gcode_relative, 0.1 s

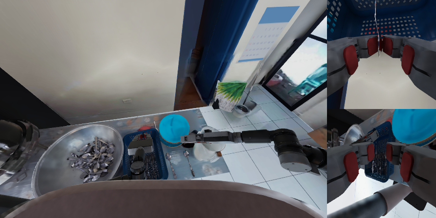R 357 -120 314, 25 73 -64, 20 -68 -70, 33. L 479 165 121, 70 12 -71, -13 99 5, 11. Base. Head 0 50. Camera 78 0 943, 63 0 -77, 0 -100 0

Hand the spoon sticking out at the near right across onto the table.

T1 G91 G1 X0.0 Y0.0 Z0.0 A0.0 B0.0 C0.0 S29.4
T2 G91 G1 X0.0 Y0.0 Z0.0 A0.0 B0.0 C0.0 S11.0
